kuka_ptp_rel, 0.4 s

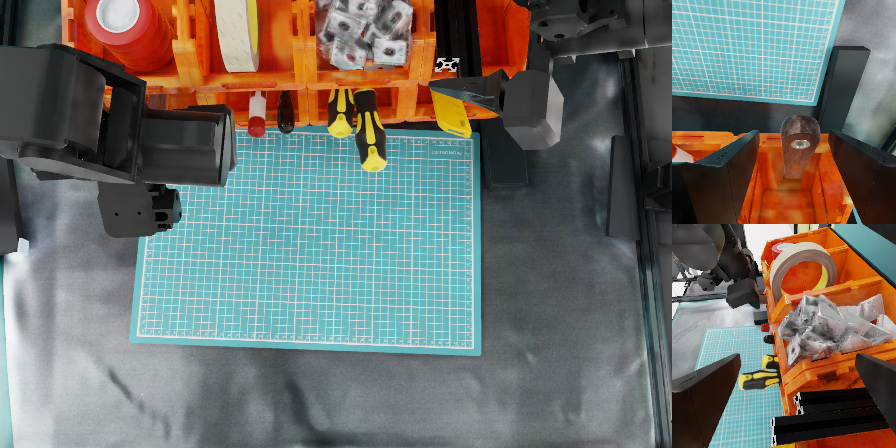R joints 0 67 77 -42 1 -1, 63 -117 335, 16 83 -54, 98 -18 2, 86. L joints -16 96 86 -81 -18 83, 29 165 179, 31 -1 -95, -2 100 -1, 53. Camera -177 -11 789, 18 -2 -98, -3 -100 1

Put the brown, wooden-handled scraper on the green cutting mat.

R: GRIP(86.0)
L: PTP_REL {A1 -0.22, A2 0.13, A3 0.12, A4 -0.26, A5 -0.31, A6 -0.29}
L: GRIP(13.5)
